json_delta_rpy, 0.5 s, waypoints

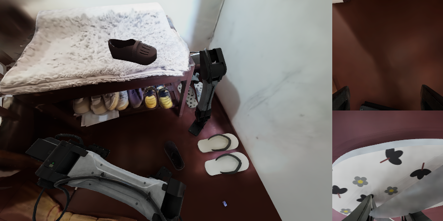R 248 -417 41, -1 1 -100, -76 66 1, 30. L 223 300 247, 24 7 -97, 31 -95 1, 71. Camera -21 189 750, 30 -42 -86, -79 -61 1

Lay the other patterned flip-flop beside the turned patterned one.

{"right": {"position": {"x": -0.8, "y": -2.1, "z": -8.3}, "rotation": {"roll": 0.3, "pitch": 0.4, "yaw": -0.7}, "grip": 0.00}, "left": {"position": {"x": -0.1, "y": -0.2, "z": -0.2}, "rotation": {"roll": 0.1, "pitch": 0.1, "yaw": 0.0}, "grip": 0.74}}
